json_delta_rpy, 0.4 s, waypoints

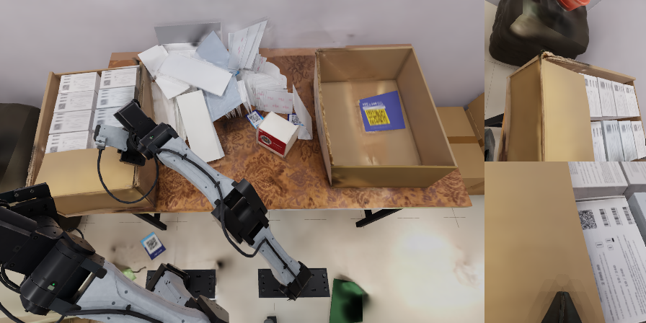R 353 328 207, 12 76 -64, 99 -5 13, 0. L 128 387 389, 43 74 -52, 76 2 65, 98. Camera 15 -30 881, 41 1 -91, -1 -100 -1

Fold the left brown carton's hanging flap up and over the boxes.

{"right": {"position": {"x": -2.1, "y": -12.6, "z": 4.0}, "rotation": {"roll": -1.4, "pitch": -0.5, "yaw": 0.5}}, "left": {"position": {"x": -0.1, "y": -0.1, "z": 0.1}, "grip": 1.00}}
